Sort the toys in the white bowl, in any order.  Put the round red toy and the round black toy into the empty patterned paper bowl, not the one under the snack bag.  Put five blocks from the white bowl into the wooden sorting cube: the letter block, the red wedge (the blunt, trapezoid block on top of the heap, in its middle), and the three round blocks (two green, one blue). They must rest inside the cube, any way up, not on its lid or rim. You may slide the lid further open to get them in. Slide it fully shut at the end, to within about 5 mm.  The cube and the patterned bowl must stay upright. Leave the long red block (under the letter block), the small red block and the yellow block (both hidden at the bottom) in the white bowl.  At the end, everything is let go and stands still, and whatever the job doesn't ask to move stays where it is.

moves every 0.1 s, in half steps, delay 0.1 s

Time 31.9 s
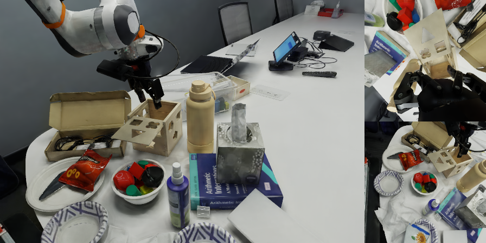C532 R472596425514599505427507567080e434470325

R503498430495444511500
R503502435495444511500
R506504438494444508500
R508508439494444508500
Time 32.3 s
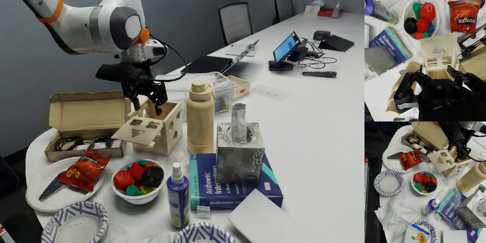C532 R472597414507600503411505544080e433467318

R508510439492446507500
R509512437490446506500
R509512437490446506500
R509514437488446505500
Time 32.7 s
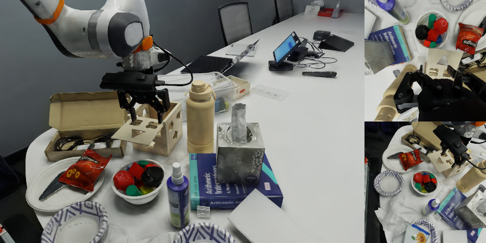C532 R472599405503600500402503522080e433466315

R511516436489446504500
R512518435489446504500
R514520436490448502500
R518518442491454500500
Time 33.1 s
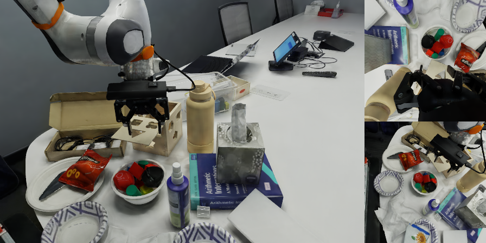C532 R471603395501600494400500495080e432466313

R520516450492462498500
R521508466495472497500
R522506473497478496500
R523502480498482495500
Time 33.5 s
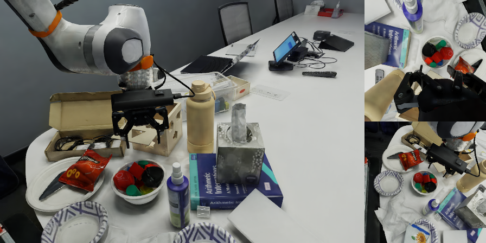C532 R470607387500599489403498477080e432465311

R524502483500484496500
R525502486500484496500
R526502488500486496500
R526502488502486496500
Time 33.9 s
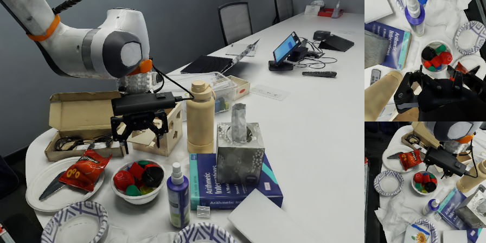C532 R470608383501599487404497471080e432465311

R525504490503488495500
R527500495503490495500
R526498502504492496500
R525496508504494496500
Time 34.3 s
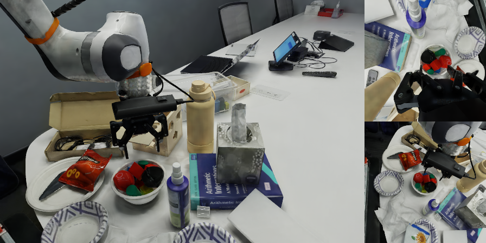C532 R471609380501599485406496467080e432465310

R526496511505496494500
R526496511505496494500
R526496511505496494500
R522496511504498496500
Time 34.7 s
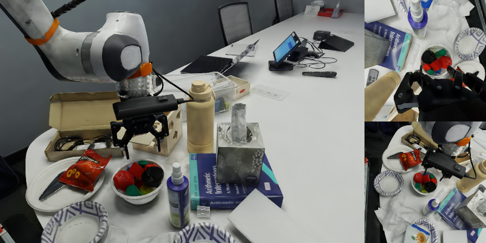C532 R472609381502599485406497466080e432465310

R514498507
R506498505
R503500504
hold
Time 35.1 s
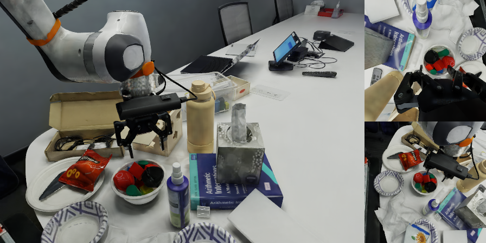C532 R474608381504599487406499465080e432465310

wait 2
R505510494
R512520484
R518532473497502496500
R521544466496502496500
R517556470495502497500
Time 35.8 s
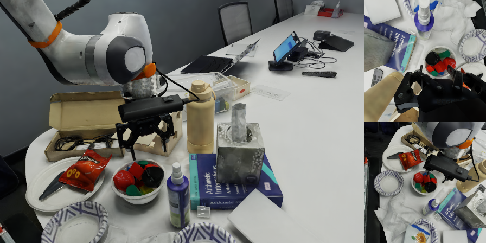C532 R476610379506599487407501464080e433465310

R509562478496504498500
R504554488496506498500
R502550492498506499500
R500542496
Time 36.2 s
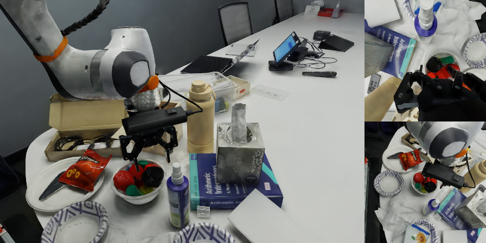C532 R478617376507599485407501464080e436466314

R502538496
R502536496
R500530496
R498528495
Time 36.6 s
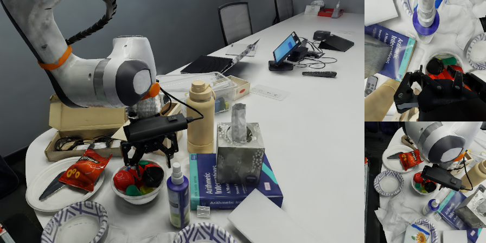C532 R478620375507599485407501464080e438467316

R499528493
R497528492
R497526492
R498520495
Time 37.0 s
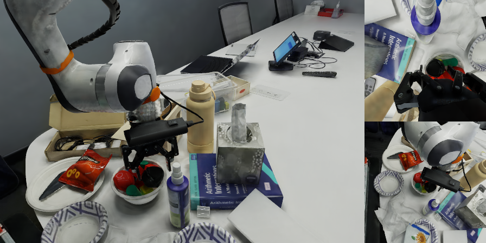C532 R478623375507599485407501464080e439468318

R498516495
R499512497
R499512497
R499512497
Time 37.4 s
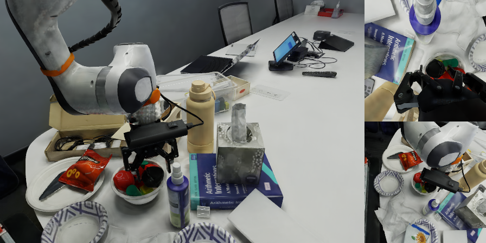C532 R478623375507599485407501465080e439469319

R499510497
R499508497
R500504500
R500502500500500500460
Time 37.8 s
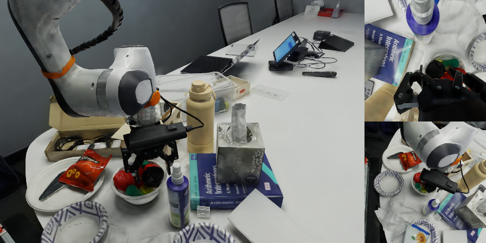C532 R478625374506599485406501466080e440469319

R502498501500500500460
R502498501500500500460
R502498501500500500460
R502498501500500500460
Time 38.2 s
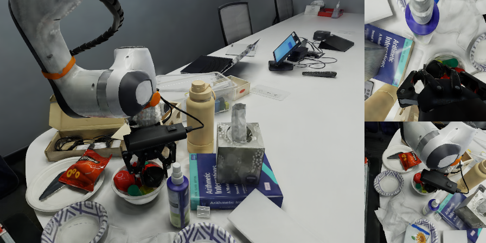C532 R478625374506599485406501466062e440469320

R502498501500500500460
R502498501500500500460
hold
hold
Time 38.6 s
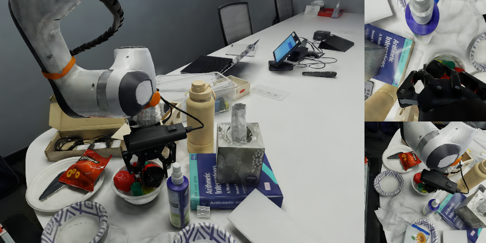C532 R478625374506599485406501467061e440469319

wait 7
R504480500
R511464496
R515434487
R517408475
R494408453491500505490
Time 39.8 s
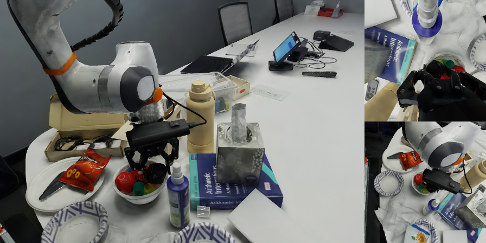C532 R481620374507599485406502467061e438467315

R471418432487500509490
R451436422484500510490
R429470418483498512490
R415496418480498513490
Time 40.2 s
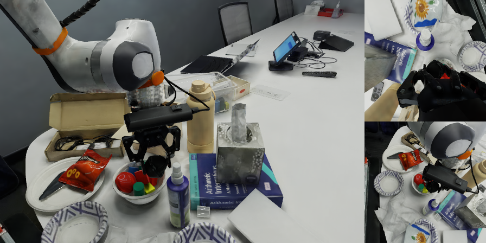C532 R480610367506598480405499468061e433464307

R403514421480500514490
R416516441482500514490
R414516449482500514490
R408516452480502513490
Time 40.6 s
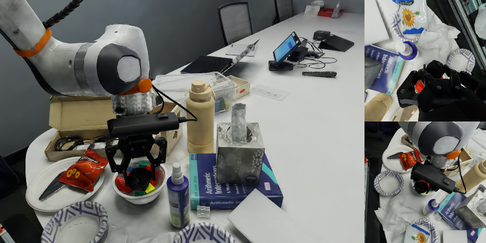C532 R470612357500595470406490468061e429463304

R400518451478504514490
R413516459481504511490
R409518462481504511490
R405520462479504512490
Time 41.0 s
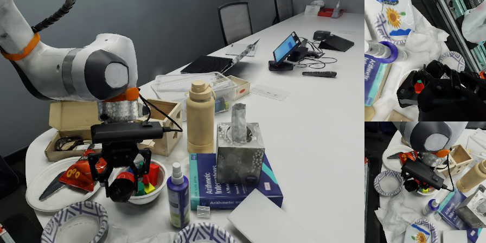C532 R460614352496593463406483469061e429463304

R398524459476504513490
R399526461479504512490
R405524467479504510490
R417520470482504509490
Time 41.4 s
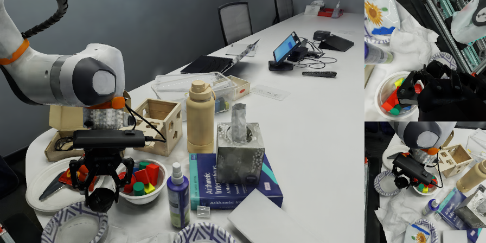C532 R447617347491588454407476472061e428464308

R430516474485502508490
R440512477488502507490
R448510479488504505490
R454506480491504505490
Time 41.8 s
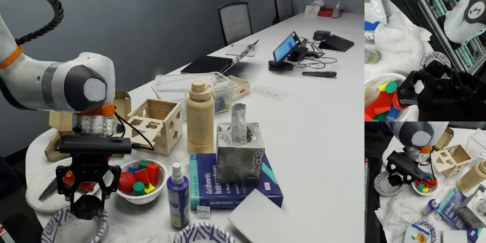C532 R440620345489586450408472473061e428465311

R458504481491504505490
R458504481491502505490
R460504482491502505490
R457504483492502503490
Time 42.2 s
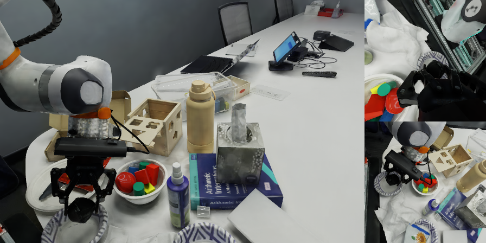C532 R437620344487585449408470473061e428465312

R463504484492502503490
R468502484492502503490
R473500487495504502490
R478500487495504502490
